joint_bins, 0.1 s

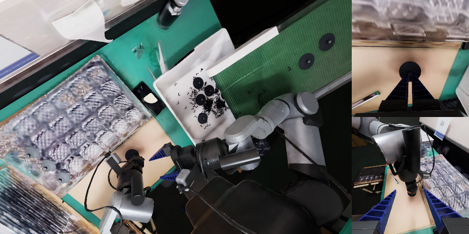R joints -52 -56 52 -136 -67 44 -87, 268 76 262, 11 85 -52, 99 -15 -4, 76. L joints -32 53 -46 -119 53 80 22, 281 147 49, 10 -17 -98, 11 -98 18, 10. Camera 540 26 753, -32 -21 -93, -54 -76 36

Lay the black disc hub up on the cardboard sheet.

128 128 128 128 128 128 128 191 124 130 114 125 113 125 132 0
